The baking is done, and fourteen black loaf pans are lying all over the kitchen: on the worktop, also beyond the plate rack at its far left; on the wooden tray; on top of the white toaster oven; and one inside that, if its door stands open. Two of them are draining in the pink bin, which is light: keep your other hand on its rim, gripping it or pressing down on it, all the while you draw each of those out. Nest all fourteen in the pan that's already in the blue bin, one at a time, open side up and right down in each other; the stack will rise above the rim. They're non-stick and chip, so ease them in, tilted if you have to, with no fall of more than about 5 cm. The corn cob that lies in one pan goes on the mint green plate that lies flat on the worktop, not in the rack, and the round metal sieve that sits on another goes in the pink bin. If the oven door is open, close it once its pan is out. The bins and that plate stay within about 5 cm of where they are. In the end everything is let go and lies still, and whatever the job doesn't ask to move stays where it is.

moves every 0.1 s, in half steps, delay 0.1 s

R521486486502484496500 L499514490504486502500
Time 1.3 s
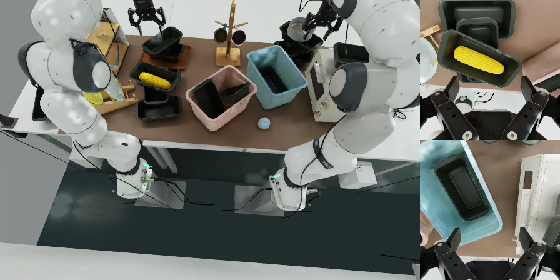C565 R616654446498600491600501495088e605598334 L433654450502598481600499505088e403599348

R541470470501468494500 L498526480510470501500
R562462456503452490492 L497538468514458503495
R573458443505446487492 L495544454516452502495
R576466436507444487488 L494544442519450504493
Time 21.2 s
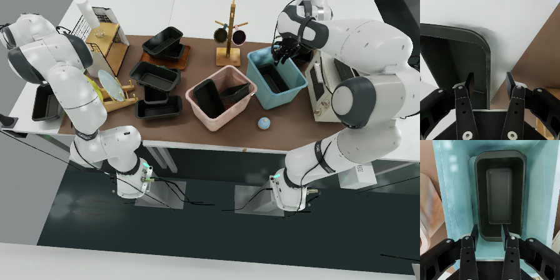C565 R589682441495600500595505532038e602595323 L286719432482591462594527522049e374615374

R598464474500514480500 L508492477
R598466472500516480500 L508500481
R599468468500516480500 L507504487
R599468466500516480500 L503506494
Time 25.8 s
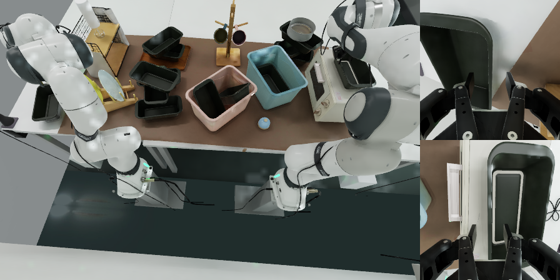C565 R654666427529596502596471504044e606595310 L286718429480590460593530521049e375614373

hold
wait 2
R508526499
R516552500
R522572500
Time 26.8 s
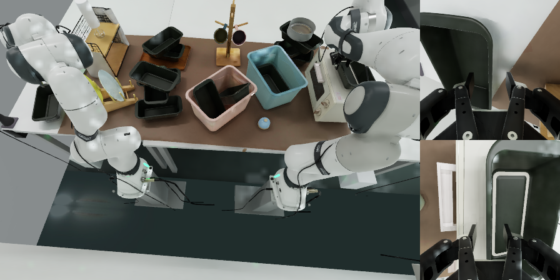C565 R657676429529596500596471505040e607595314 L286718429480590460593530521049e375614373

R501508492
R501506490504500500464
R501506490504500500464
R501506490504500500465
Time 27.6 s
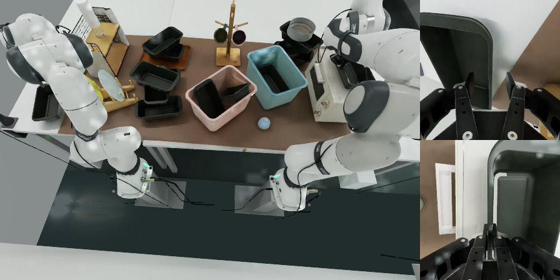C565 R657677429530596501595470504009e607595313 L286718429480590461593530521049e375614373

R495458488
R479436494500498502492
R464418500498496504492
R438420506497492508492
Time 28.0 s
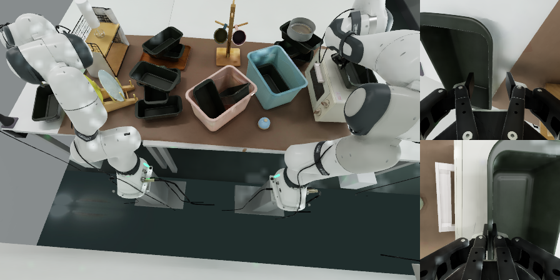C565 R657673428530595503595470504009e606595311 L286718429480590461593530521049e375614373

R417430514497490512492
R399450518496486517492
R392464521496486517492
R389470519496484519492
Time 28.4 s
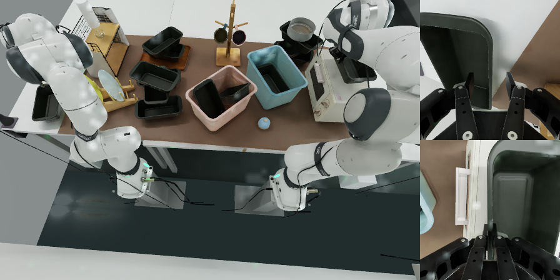C565 R648667429528596504596472507009e606595310 L286718429480590461593530521049e375614373

R389472519494484519492
R389470517494486519492
R389470519494486519492
R390470521494484519492
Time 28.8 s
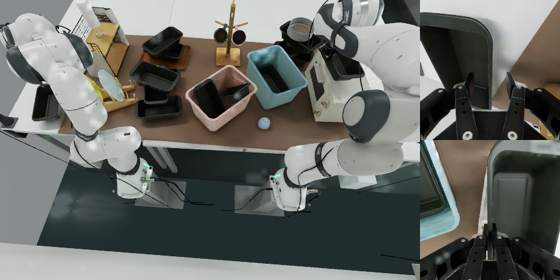C565 R635666432523597504596476513009e605595310 L286718429480590461593530521049e375614373

R390472521494484521492
R390474523492484521492
R388476523492484519492
R388480527492484519492
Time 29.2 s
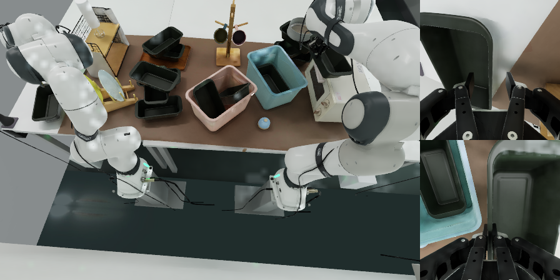C565 R621664434518598505597482518009e604595310 L286718429480590461593530521049e375614373

R386486529492484519492
R386490527490484519492
R386494527490484519492
R386496527490484519492
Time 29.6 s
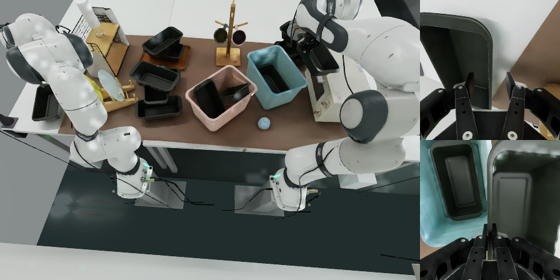C565 R606664437512599505596487525009e604595313 L287718429480590461593530521049e375614373

R386498527490484519492
R412494521489488515492
R417492518489488515492
R419492518491490515492
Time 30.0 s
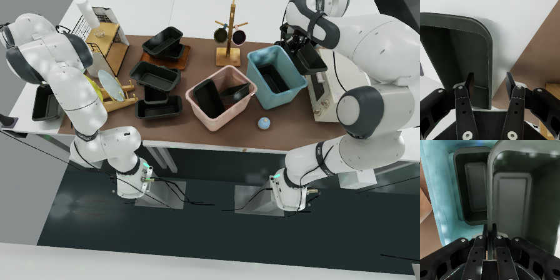C565 R596666439508600504595491529009e603595317 L287718429480590461593530521049e375614373

R419492516491490515492
R431490513491490515492
R437488512491492513492
R441488512491492513492
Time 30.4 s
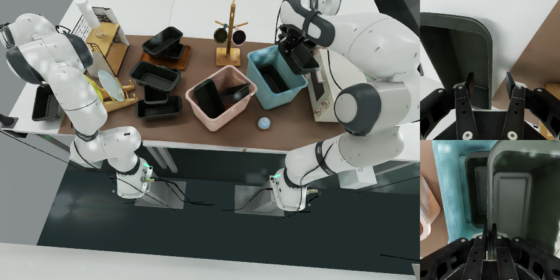C565 R590667440505600503594494532009e602595319 L287718429480590461593530521049e375614373

R443488512493492513492
R443488510493492513492
R445488509493492513492
R445488509493492513492
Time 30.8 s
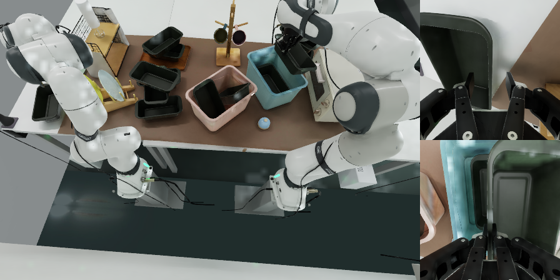C565 R586668441504600502594495534009e601595321 L287718429480590461593530521049e375614373

R447488511493494513492
R447488511493494513492
R453486511493494511492
R459486508493494511492
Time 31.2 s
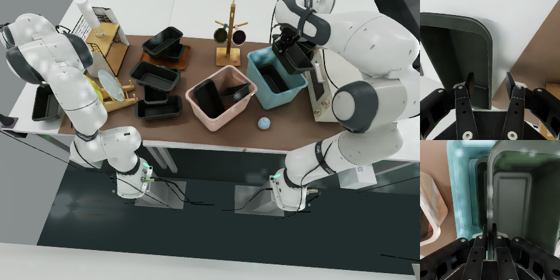C565 R584668441503600502594497535009e601595322 L287718429480590461593530521049e375614373

R463484508493494511492
R464484506493496511492
R464484506493496511492
R464484504493496511492
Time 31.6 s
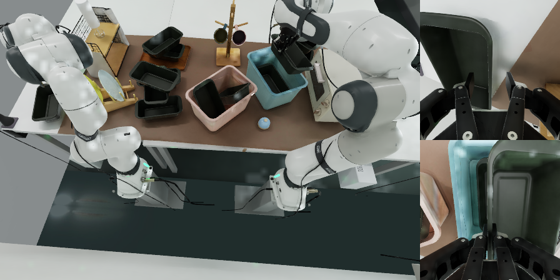C565 R583668442502600502594497535009e601595323 L287718429480590461593530521049e375614373

R471484507495494509492
R481486508496494504492
R491490507
R498494504
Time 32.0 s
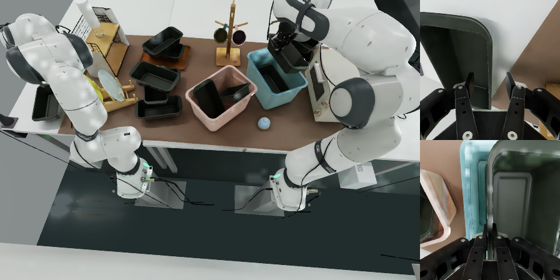C565 R579667442499600499593502536009e600596325 L287718429480590461593530521049e375614373

hold
R504500498
R504500496
R504500496
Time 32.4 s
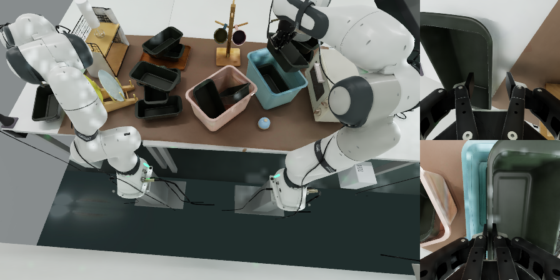C565 R578666443498600498593502537009e600596326 L287718429480590461593530521049e375614373

R504500496
R504500496
R504500496
R504500496
R504500496
R504500496
R504500496
R504500496
R504500496
R504500496
R504500496
R502500496
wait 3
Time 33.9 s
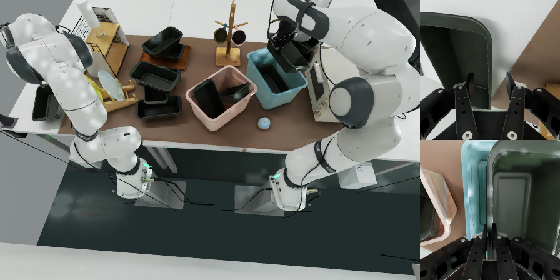C565 R579666442498600498593502537009e600596325 L287718429480590461593530521049e375614373

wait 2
R497528508
R493554515504500498492
R492580519
R492594519
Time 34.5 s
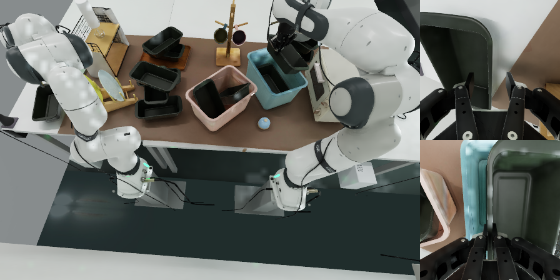C565 R579669442498600499593502537009e600596325 L287718429480590461593530521049e375614373

R492600517
R492598517
R492598517
R491596515
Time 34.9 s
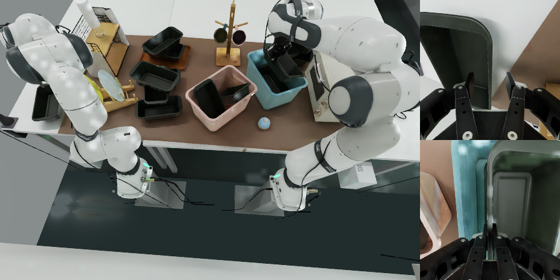C565 R578683443498600499593502537009e600596327 L287718429480590461593530521049e375614373

R491594515
R491592515
R491582515
R491572515
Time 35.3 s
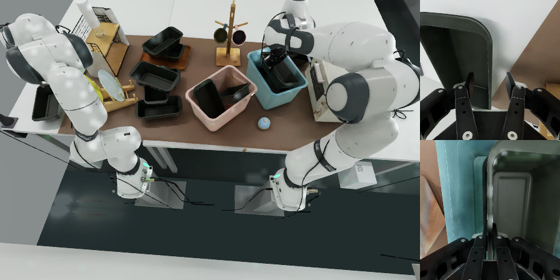C565 R578697443498600499593502537009e600597330 L287718429480590461593530521049e375614373

R491556515
R491542515
R491530515
R491524515
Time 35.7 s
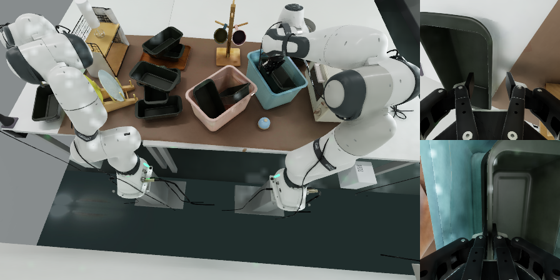C565 R578705443498600499593502537009e599597332 L287718429480590461593530521049e375614373

R491522515
R492520517
R492522517
R492522517
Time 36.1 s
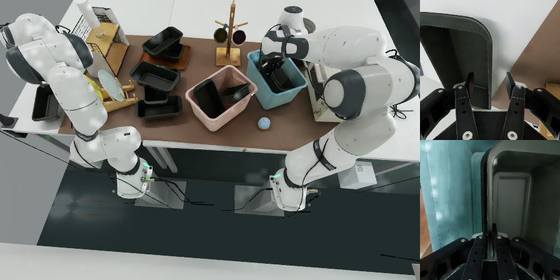C565 R578706442498600499593502537009e599597333 L287718429480590461593530521049e375614373

R492520517502500496521
R492518517502500496521
R492516517504500496521
R492516517504500496510
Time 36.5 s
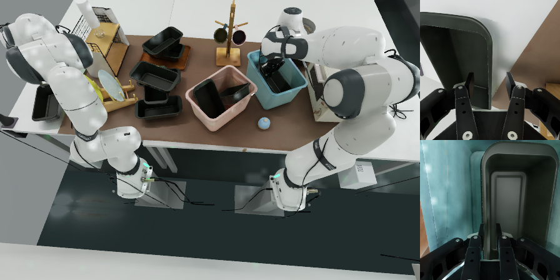C565 R578707443498600499593502537030e599598333 L287718429480590461593530521049e375614373

R491490515
R493466513
R493440511
R495416509
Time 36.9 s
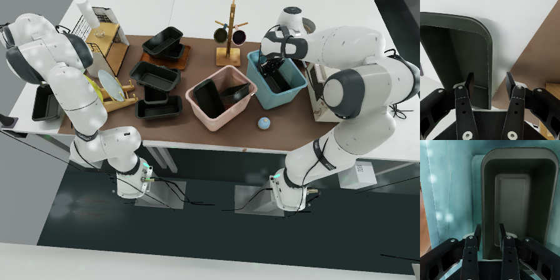C565 R578706444498600500593502538030e599597333 L287718429480590461593530521049e375614373

R492400501
R486394497499498494500
R467404491501496494500
R451414489501494494500
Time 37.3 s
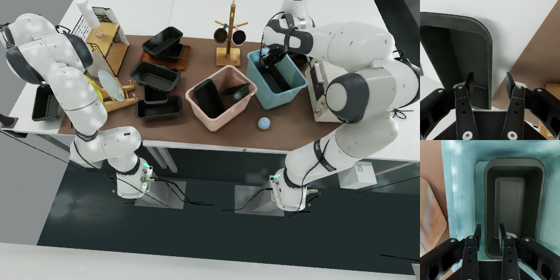C565 R576692444498600502592502539030e600597329 L287718429480590461593530521049e375614373

R434432482503490494500
R426444481503490492500
R422452480505488491500
R419456478505488491500
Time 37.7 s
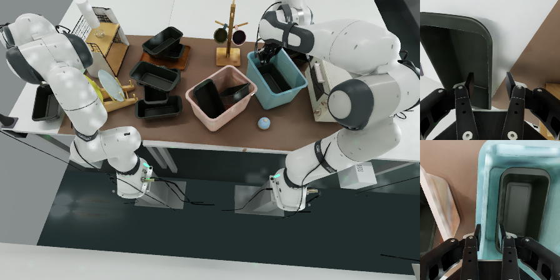C565 R566682442498600504590500544030e599596325 L287718429480590461593530521049e375614373

R419462478507488491500
R419464478507488491500
R419472478507488491500
R417476478507488491500
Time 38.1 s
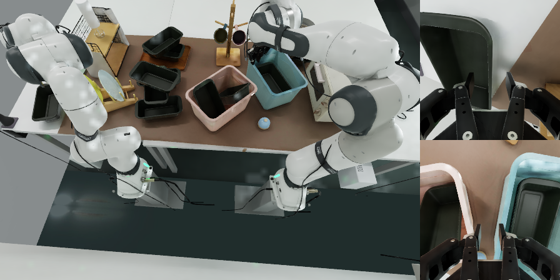C565 R553678438498600508586498551030e598596323 L287718429480590461593530521049e375614373

R416484480509488491505
R414486482509488491505
R412488485511488493506
R408490489512488495500
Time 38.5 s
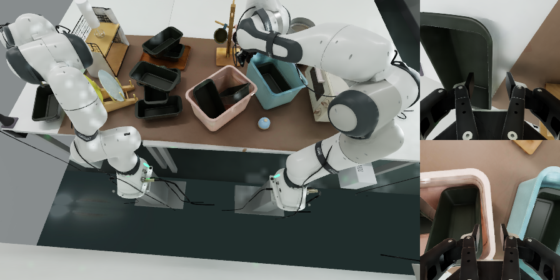C565 R538676433500599511581494559035e596595321 L287718429480590461593530521049e375614373

R407492491512488495500
R407494493512488495500
R403496496512488497500
R399498498512488497500
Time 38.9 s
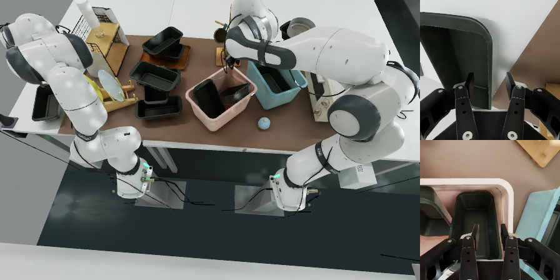C565 R526675429499599515577491564036e594596321 L287718429480590461593530521049e375614373

R398500500512488497500
R398500500512488497500
R395500498510488499500
R393500498510488499500
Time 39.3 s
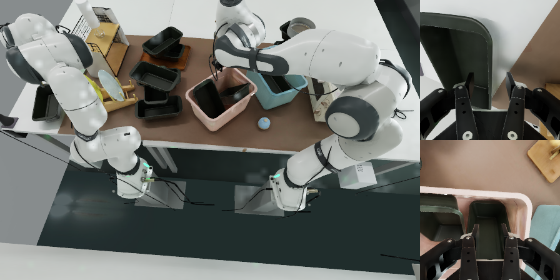C565 R513674425498598520571487569036e592596322 L287718429480590461593530521049e375614373

R393500498510486499500
R391500499510486499500
R391500499510488499505
R391500499510488501505
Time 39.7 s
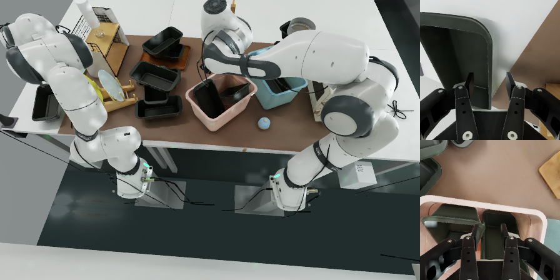C565 R497674421496597525564484575037e588597325 L287718429480590461593530521049e375614373

R389498499510488501506
R389498499510488501500
R387500497510488501500
R385500497510488503500
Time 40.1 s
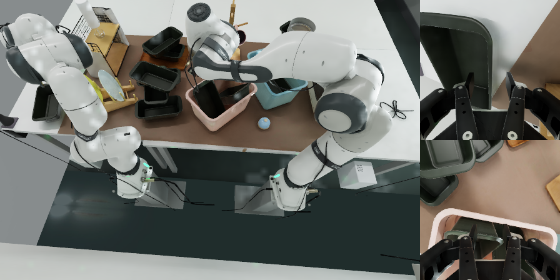C565 R485674418494596528559481578042e585599329 L287718429480590461593530521049e375614373

R385504497510488503500
R385506497510488503500
R387510497510488503500
R385514495510488503500
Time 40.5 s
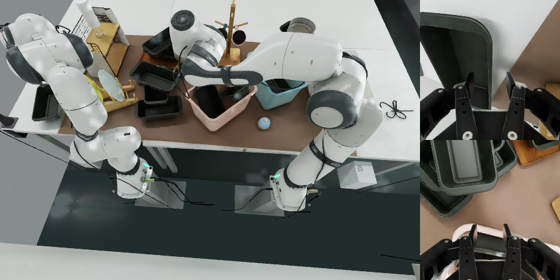C565 R471674415491594532552477582042e580601333 L287718429480590461593530521049e375614373

R387520495511488505500
R387526495509488505500
R387530497509488505500
R387530497509490505500
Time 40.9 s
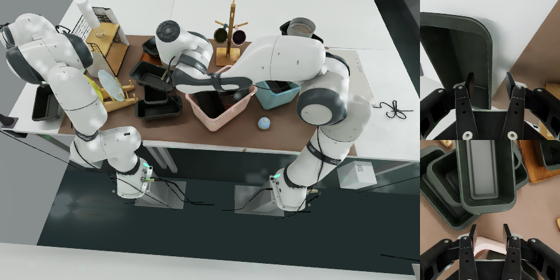C565 R457676411487593535546474585042e573605337 L287718429480590461593530521049e375614373

R414522504506494503500
R418524506506496503505
R427522509507496505505
R429522509507496505505
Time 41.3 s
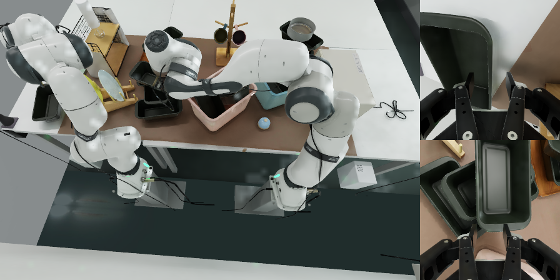C565 R446680409484592536541473587045e567609341 L287718429480590461593530521049e375614373

R443518510506498503500
R449520513504500504500
R455520516504500504500
R458520520504502504500
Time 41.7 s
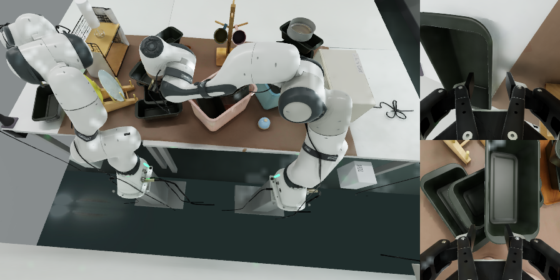C565 R440683408482591537538472588047e564612343 L287718429480590461593530521049e375614373

R460520520504502504500
R462518518504502504500
R464518518506502503500
R466518517506502503500
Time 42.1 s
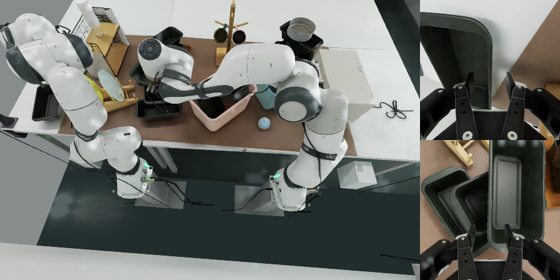C565 R437686408481591537537472589047e562614344 L287718429480590461593530521049e375614373

R466518517506502503500
R470512519504504504500
R474508519504504504500
R478504518504504502500
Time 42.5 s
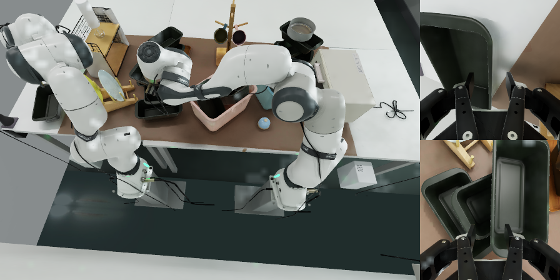C565 R436688408480591537536472589047e561615345 L287718429480590461593530521049e375614373

R480502518504504502500
R480504518504504502500
R481504516504504502500
R483506514
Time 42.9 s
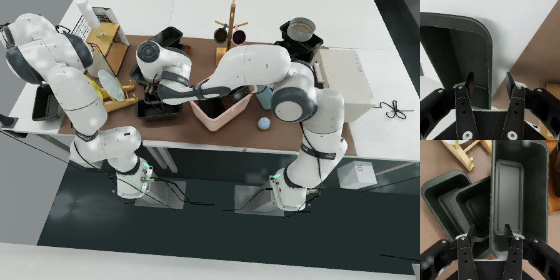C565 R434687410480590538537471588047e560616346 L287718429480590461593530521049e375614373

R489506509
R494502505
hold
R504496500
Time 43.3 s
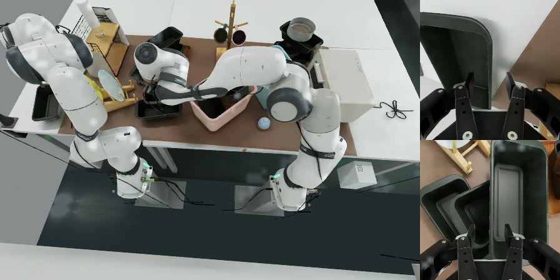C565 R432689411479590539538471588047e558618346 L287718429480590461593530521049e375614373

R508496499
R508498497
R508498497
R506498497
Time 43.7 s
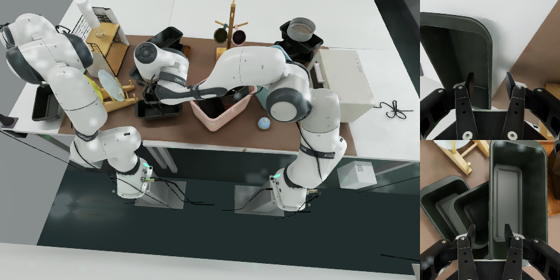C565 R432688411480590539538471588047e558618346 L287718429480590461593530521049e375614373

R506496497
R506496497
R504496498
R504496498
R504498498
R504500498
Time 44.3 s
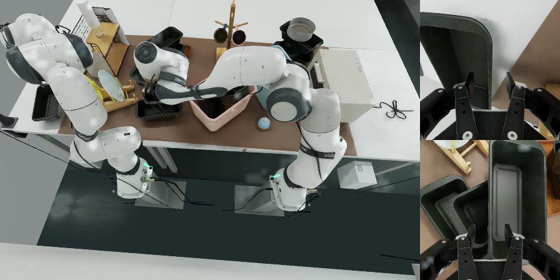C565 R432688411480590539538471588047e558618346 L287718429480590461593530521049e375614373

R504502498
R504502498
R504502498
R504502498
R499520506
R493536515
R490550523
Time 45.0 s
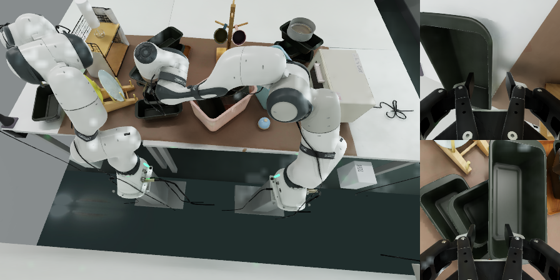C565 R433689411480590539538471588047e558618346 L287718429480590461593530521049e375614373

R483558532
R475562535
R467562535
R469544527501498506489
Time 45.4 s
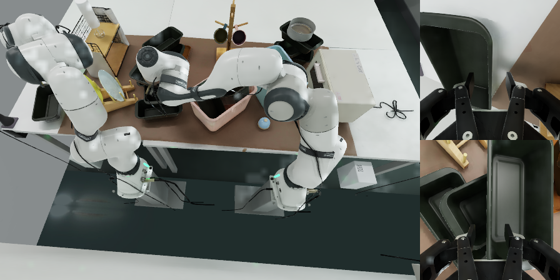C565 R434696413482591539538470588047e557620348 L287718429480590461593530521049e375614373

R468526521503500506489
R470510517503500506489
R471504515503500506500
R471502515501500506463
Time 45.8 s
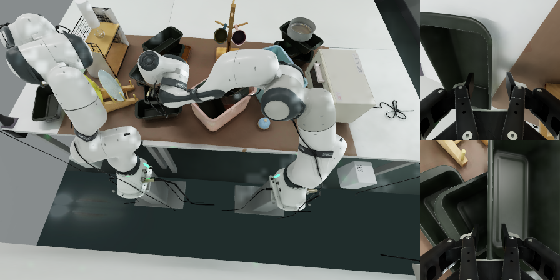C565 R433700415483591539538470588036e555622349 L287718429480590461593530521049e375614373

R474504517501500506464
R475506514501500506465
R481508510500498504483
R488508505500498502492
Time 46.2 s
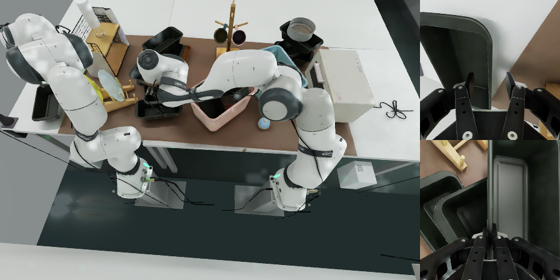C565 R431699416481590539538470587008e554623350 L287718429480590461593530521049e375614373

R494508503500500500492
R500482498500500500492
R506454495
R514428495
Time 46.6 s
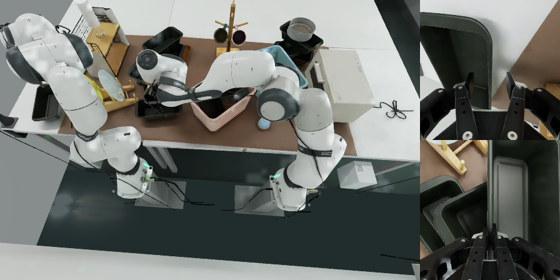C565 R429699417480589540538470587008e553624350 L287718429480590461593530521049e375614373

R522406494498502498492
R541394492
R555388487494504497492
R569392483492504497492
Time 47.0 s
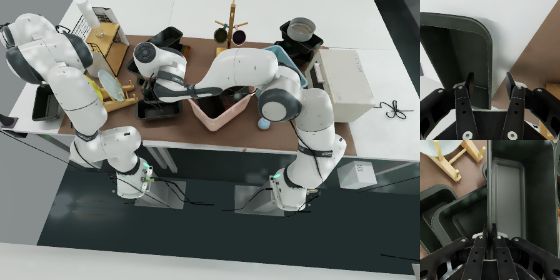C565 R429690419479588542541469586008e554623349 L287718429480590461593530521049e375614373

R579398484490504497492
R587404483490502497492
R593412483487502495492
R603422480487504495492
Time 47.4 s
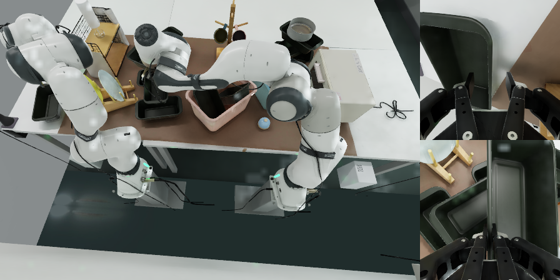C565 R436675421480588542546470584008e559617347 L287718429480590461593530521049e375614373

R608430475489504495492
R616444474489506495492
R624456474489506495492
R632470473488508497492
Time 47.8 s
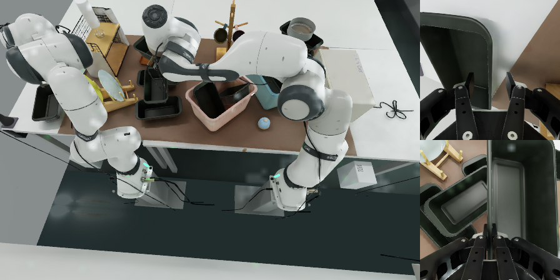C565 R446665424481589541550473582008e566611344 L287718429480590461593530521049e375614373

R636480473490508497492
R636488474490508497492
R634492475492508499492
R632496475492508501492
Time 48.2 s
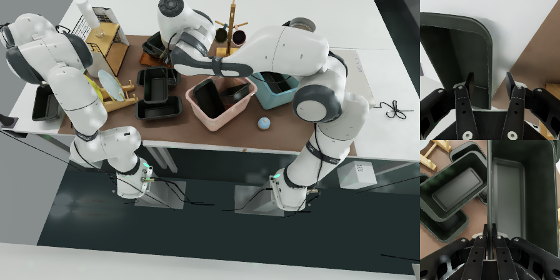C565 R461662425484591539556476579008e575605339 L287718429480590461593530521049e375614373

R632496477492508501492
R634498477492510501492
R632496477492510501492
R630496477494510503492
